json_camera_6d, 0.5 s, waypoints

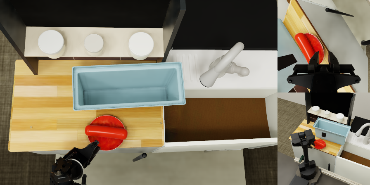R -117 147 800, 27 -23 94, -55 76 34, 22. Camera 850, 7 -23 -97
{"arm": {"position": [-0.117, 0.147, 0.800], "rotation": [0.795, 0.602, -0.077, -0.546, 0.764, 0.343], "gripper": 0.022}}

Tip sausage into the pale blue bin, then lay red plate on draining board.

{"arm": {"position": [-0.113, 0.145, 0.807], "rotation": [0.798, 0.597, -0.081, -0.538, 0.768, 0.347], "gripper": 0.021}}
